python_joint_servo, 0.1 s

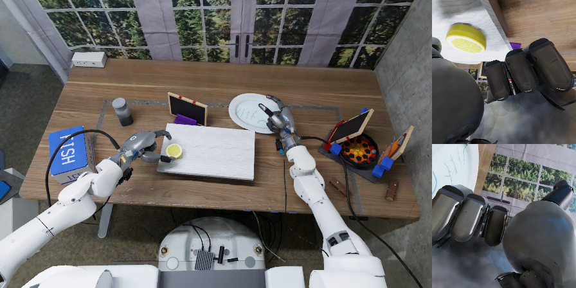R joints -47 -29 -22 -72 35 17 3, 664 -199 136, 49 86 9, -76 38 53, 95, tips -71 -105 234, -75 -221 233, -25 -143 134, -4 -144 128, 9 -151 122. L joints 72 69 15 -126 6 13 4, 474 150 126, 10 -50 -86, 97 24 -3, 73, tips -93 117 225, -94 201 224, -40 140 131, -21 144 128, -4 149 121. Camera -2 -2 986, 50 -2 -86, -1 -100 1
right.servo_j([-0.827, -0.510, -0.385, -1.253, 0.619, 0.293, 0.044])
right.gripper.move(0.095)
right.move_thumb(-0.071, -0.105, 0.234)
right.move_index(-0.075, -0.221, 0.233)
right.move_middle(-0.025, -0.143, 0.134)
right.move_ring(-0.004, -0.144, 0.128)
right.move_little(0.009, -0.151, 0.122)
left.servo_j([1.251, 1.197, 0.266, -2.204, 0.102, 0.228, 0.064])
left.gripper.move(0.073)
left.move_thumb(-0.093, 0.117, 0.225)
left.move_index(-0.094, 0.201, 0.224)
left.move_middle(-0.040, 0.140, 0.131)
left.move_ring(-0.021, 0.144, 0.128)
left.move_little(-0.004, 0.149, 0.121)

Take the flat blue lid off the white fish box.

left.servo_j([1.402, 1.277, 0.090, -2.254, 0.014, 0.248, 0.104])
left.gripper.move(0.076)
